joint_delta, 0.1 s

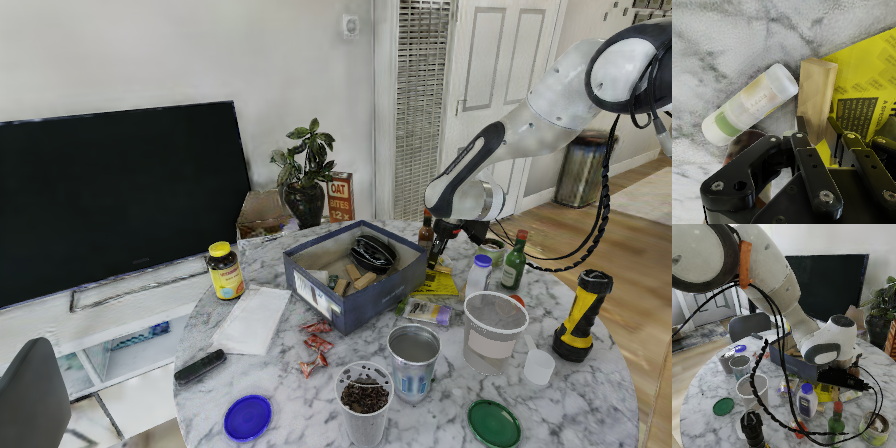R joints -20 52 1 -96 20 157 -55, 664 -221 28, 20 8 -98, -31 95 1, 24. Camera 229 528 591, 68 -58 -45, -66 -75 -5

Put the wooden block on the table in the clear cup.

R510412484427497485520477
